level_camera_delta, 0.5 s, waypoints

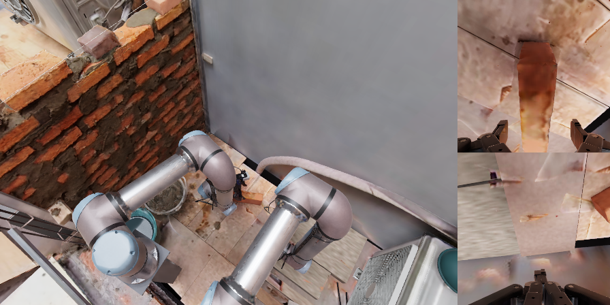R 330 1309 365, 39 83 40, -71 -1 70, 0. L 95 1461 521, 50 86 -8, 16 0 99, 78. Camera 1588, 0 88 48, 100 0 0

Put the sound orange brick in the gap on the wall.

R500500500500500500499 L524546495500500501493
